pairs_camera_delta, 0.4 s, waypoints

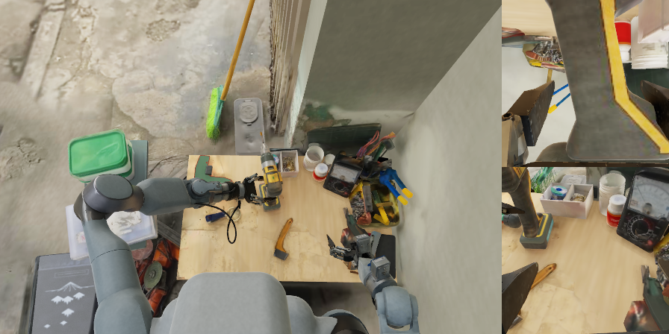R 295 206 1109, -25 -50 83, 96 -27 13, 101. L 84 80 1271, 91 -2 41, -19 -91 37, 74. Camera 1326, 0 -39 -92

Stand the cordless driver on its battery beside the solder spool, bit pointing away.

L: position x=-3 y=+3 z=+1 rotation rx=-0.1 ry=-0.6 rz=+0.2 grip=+2
